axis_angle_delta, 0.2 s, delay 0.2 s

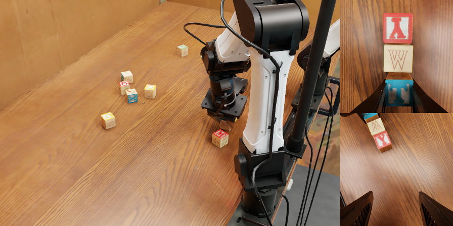R 158 -190 85, 17 41 -90, 92 -39 0, 58. L 170 -16 22, 0 -36 -93, -100 -1 1, 30. Camera -114 841 673, 38 -72 -57, -88 -47 0

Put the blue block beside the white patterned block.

right position: 0.0 0.0 0.0; rotation: 0.07 1.00 0.02 0.1; gripper: 5.8
left position: 0.2 -0.3 0.3; rotation: -0.86 -0.49 -0.17 0.4; gripper: 1.2
